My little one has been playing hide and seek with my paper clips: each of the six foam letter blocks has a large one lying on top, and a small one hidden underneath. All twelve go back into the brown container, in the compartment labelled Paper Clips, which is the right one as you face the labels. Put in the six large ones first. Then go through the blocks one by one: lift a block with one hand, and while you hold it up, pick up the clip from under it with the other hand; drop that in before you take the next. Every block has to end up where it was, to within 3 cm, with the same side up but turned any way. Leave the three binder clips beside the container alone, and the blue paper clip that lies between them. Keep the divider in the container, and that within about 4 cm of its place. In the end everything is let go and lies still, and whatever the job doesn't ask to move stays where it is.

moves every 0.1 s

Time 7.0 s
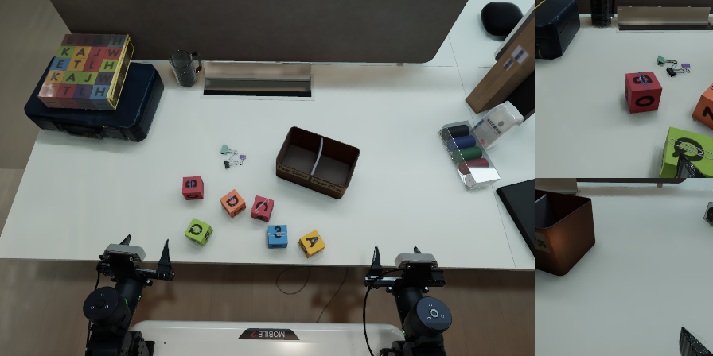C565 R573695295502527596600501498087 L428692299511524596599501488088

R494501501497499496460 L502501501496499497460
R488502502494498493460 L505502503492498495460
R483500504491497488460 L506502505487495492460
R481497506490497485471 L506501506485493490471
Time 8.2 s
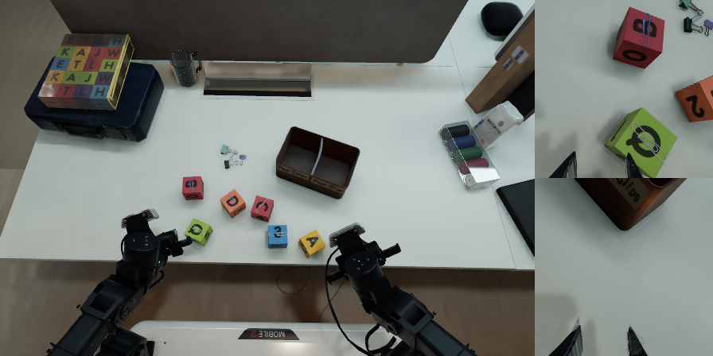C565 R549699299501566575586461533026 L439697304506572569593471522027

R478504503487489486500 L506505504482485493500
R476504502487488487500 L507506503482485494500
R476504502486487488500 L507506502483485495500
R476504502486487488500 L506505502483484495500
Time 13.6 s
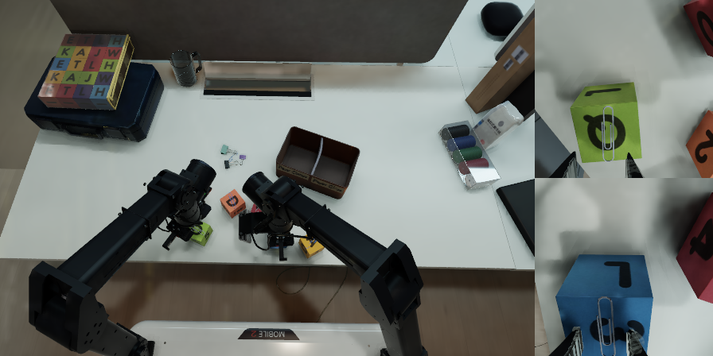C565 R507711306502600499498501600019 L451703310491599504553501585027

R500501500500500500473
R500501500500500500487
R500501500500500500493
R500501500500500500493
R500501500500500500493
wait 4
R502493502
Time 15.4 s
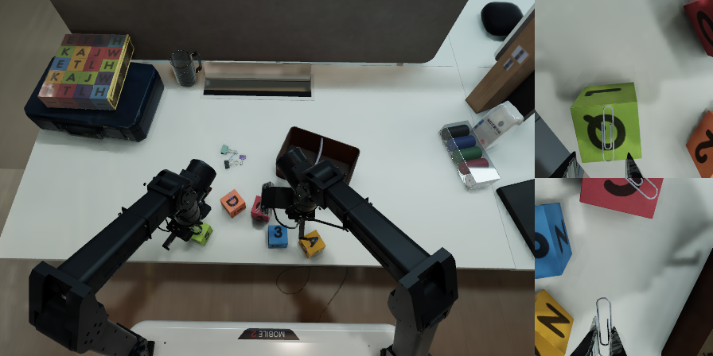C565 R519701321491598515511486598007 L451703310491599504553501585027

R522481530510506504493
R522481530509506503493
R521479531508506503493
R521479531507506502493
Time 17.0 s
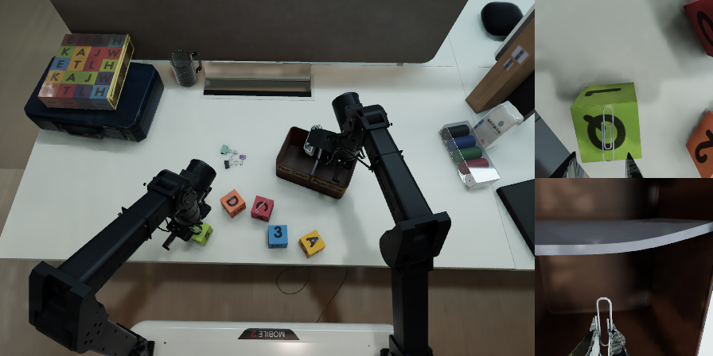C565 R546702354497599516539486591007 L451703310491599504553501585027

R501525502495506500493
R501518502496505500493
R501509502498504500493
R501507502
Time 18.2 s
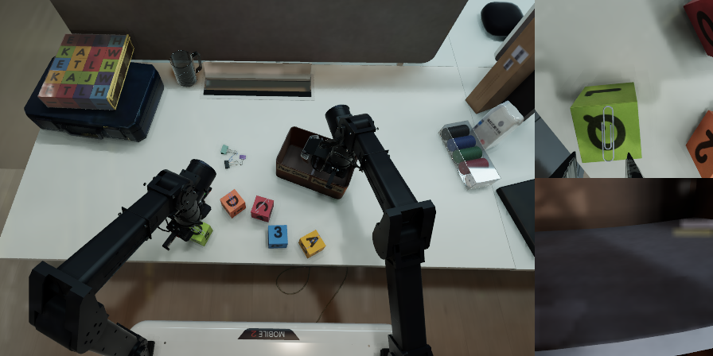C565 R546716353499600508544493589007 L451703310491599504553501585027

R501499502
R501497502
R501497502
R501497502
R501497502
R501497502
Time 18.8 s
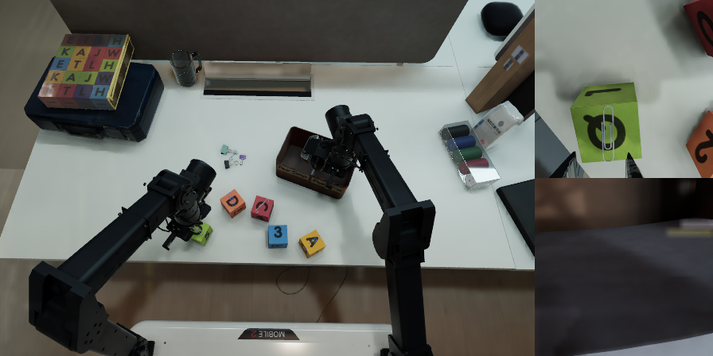C565 R546716354499600508545493589007 L451703310491599504553501585027

R501498502
hold
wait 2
R500499500500500500514 L501503500499499499500
R500499500500500500511 L502506500498499497500
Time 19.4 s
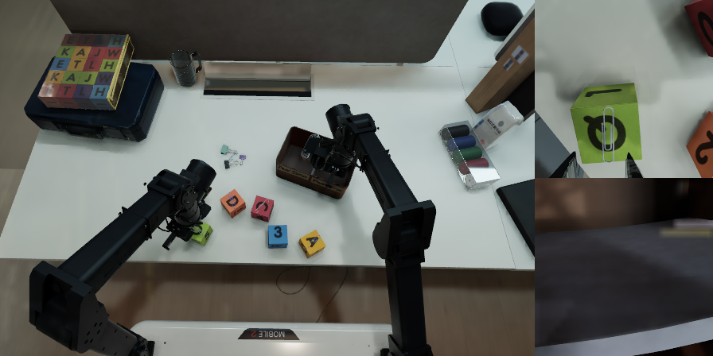C565 R546715354498600509545493589013 L451703310491600504553501585027

R500499499500500500508 L503506501498499496500
L504507500498500495500
L505508499497500495500
L504507499498501496500
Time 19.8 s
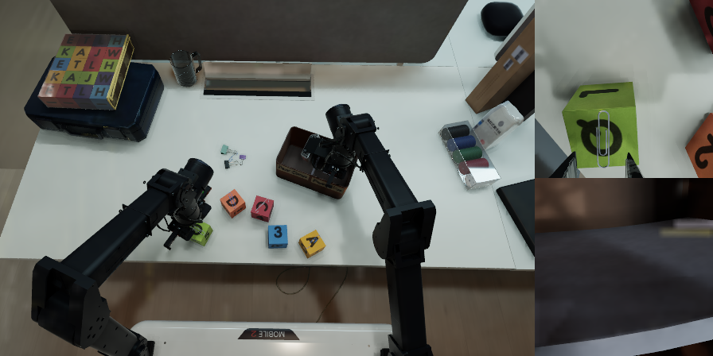C565 R546716354498600509545493589017 L452705310495600501551501586027

L504508499498501496500
L503508499498501496500
L503507499498501496500
L503507500
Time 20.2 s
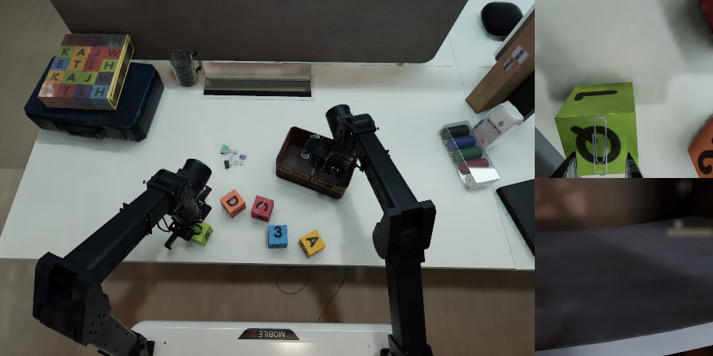C565 R546716354498600509545493589017 L452708310499600500551501586027

L503508499
L502508499
L502507499
L502506500
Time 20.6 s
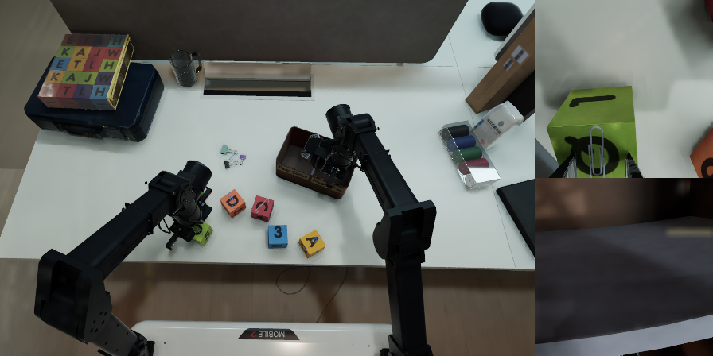C565 R546716354498600509545493589017 L452710310499600500552501586027

L502507499
L502507499
L502507499
L502507499
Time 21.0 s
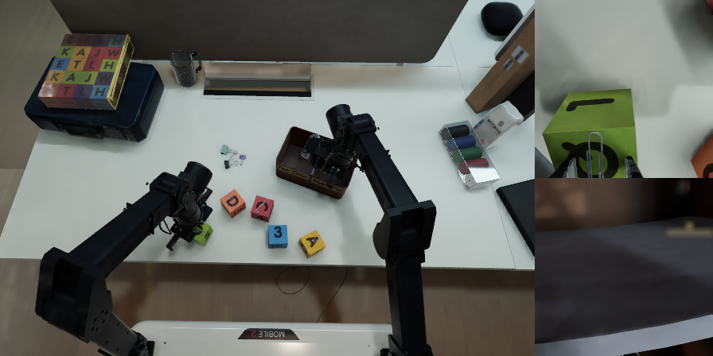C565 R546715354498600509545493589017 L452711310499600500552501586027

L500500500500500500500
hold
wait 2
L500501499500500500473
L500501499500500500473
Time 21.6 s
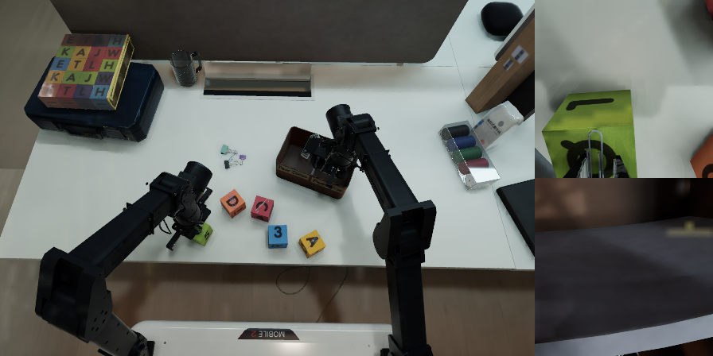C565 R546715354498600509545493589017 L452711311499600500552500586011

L500501499500500500487
L500501499499500500494
L500501499499500500494
L500501499500500500494
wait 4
R500492497
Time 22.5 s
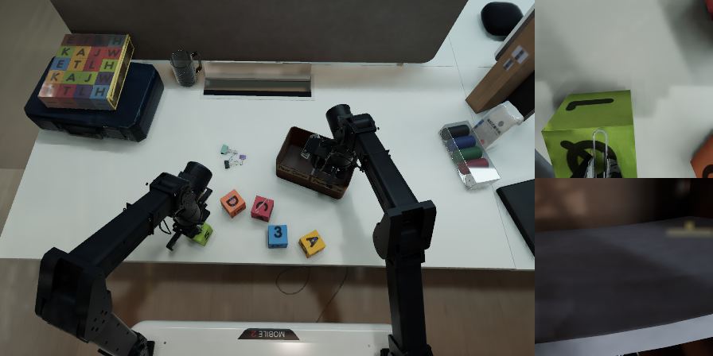C565 R546715354498600509545493589017 L452711311499600500552500586008

R500483495500501500500
R500472491500505501500 L504493501500501499494
R500466489500507502500 L507485502501503498494
R501463488500509502510 L518481508504508495494
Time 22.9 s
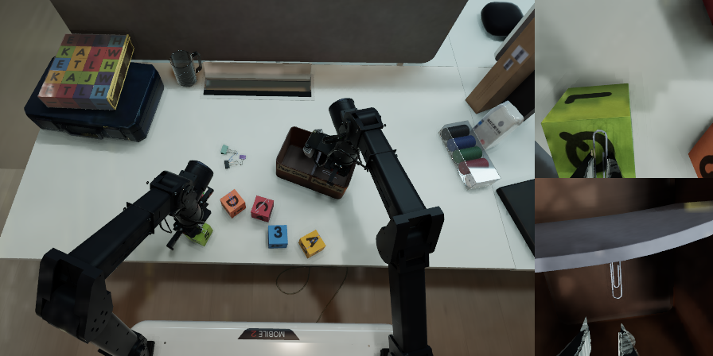C565 R546705352498599511551492586019 L454709311500600500553500585008

R500463487500509502510 L527480514508513492494
R499465484499509502506 L534481517511516491494
R499466482499509502500 L536483519512517491494
R500472475499509503500 L536484520513517492494
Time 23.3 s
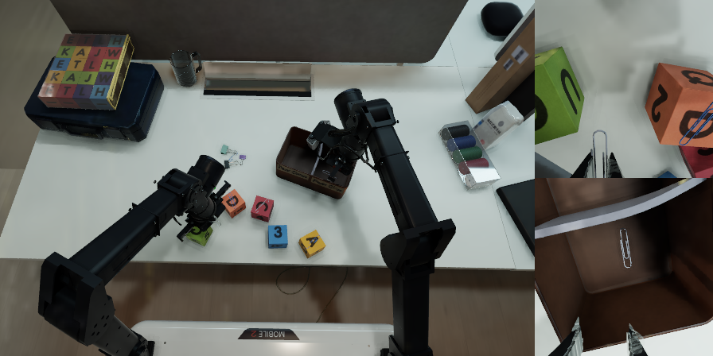C565 R546691346497599512560492580026 L465704316510599510568486572008

R500478470500510503500 L536485521513517492494
R499489466500510503500 L537486521513517493494
R498498466501509503500 L537486521513517493494
R499506467501509503500 L537485521513517494494
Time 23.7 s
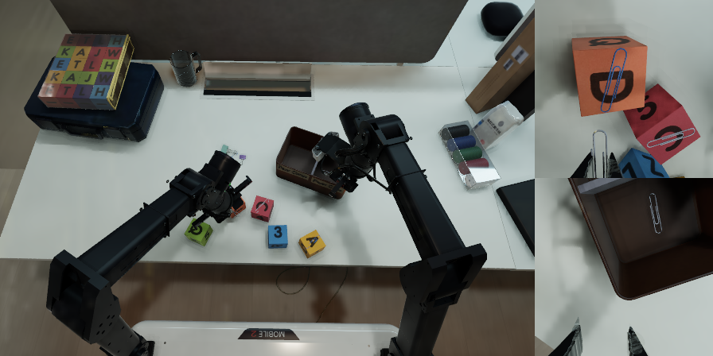C565 R546687332497599512569494572026 L477701322521596520579471554008

R499510469502510503500 L537485521514516494494
R498512469502510503500 L538485521514516495494
R498513469502510503500 L538484521514516496494
R498513469502509503500 L537484522515516496494
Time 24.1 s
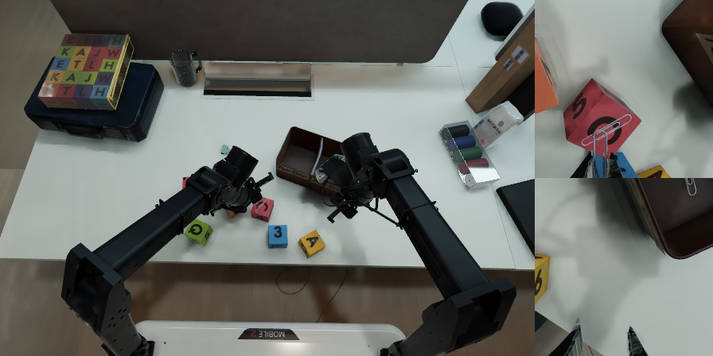C565 R546690320496599513576495565026 L489698327529592527586462536008

R499513469501510503500 L537484521515515497494
R499513469501510503500 L537483522515515497494
R499513469501510503500 L537482521515515498494
R499512471501509503500 L536482522515515499494
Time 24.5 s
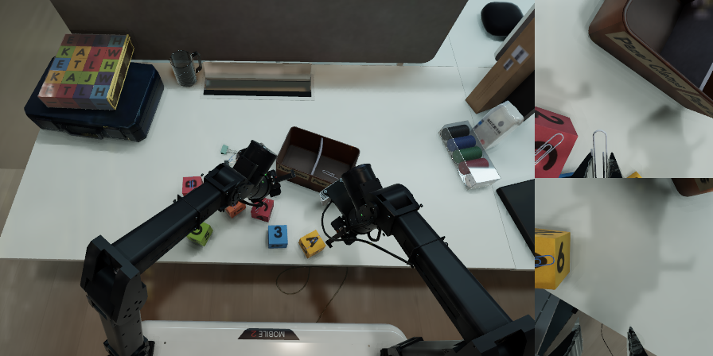C565 R546695305494599515584497555026 L503695334538586534589456510008

R500511475501508502500 L537482521516514499494
R500509480501507502500 L536483521516514500494
R500508484501506501500 L536482521516514500494
R499506488500504501500 L536481521515513500494
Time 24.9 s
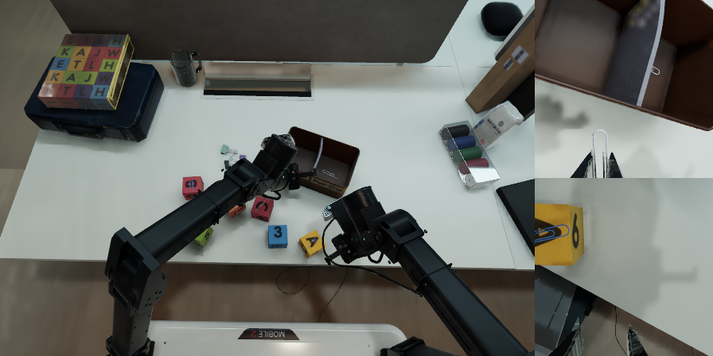C565 R546698296492598517588499548026 L516692340544580540590458487008

R499506490500504501500 L536480521515513501494
R500505492500503501500 L536481520515513502494
R500505493500503500500 L535483518515513503494
R500504494 L534487518514513503494
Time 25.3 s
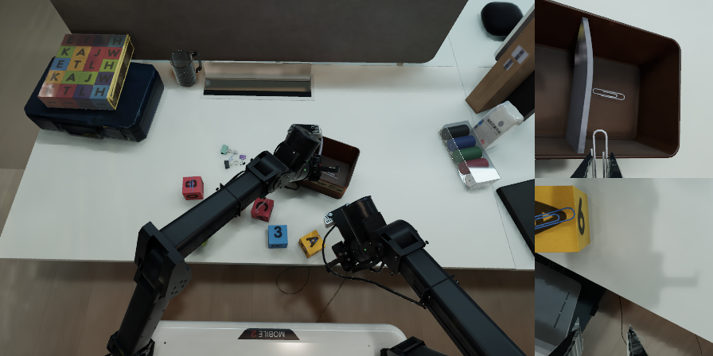C565 R546699292492598517589500545026 L530688347549575545587464467008

R500504494500502500500 L535490518514512504494
R500503498 L532499517514512505494
R500503500 L530507515513512505494
R500502502 L524513512512511505494
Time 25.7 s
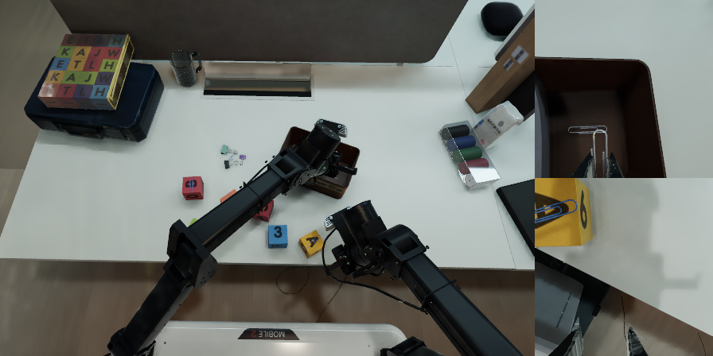C565 R546700291492598517590500544026 L542692352551572547583475449008

R500502501 L517513510511510504494
R500502501 L513508509510508503494
R500502502 L510497508508505500494
R501502502 L508496506506503499494
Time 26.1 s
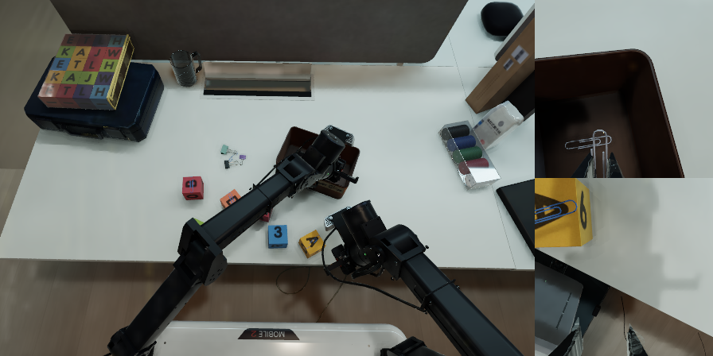C565 R546700291492598518590500544026 L545699353550572547579483441008

R501501501 L507496505505502498494
L507498506505502498494
L507499505505502498494
L506499504504502498494
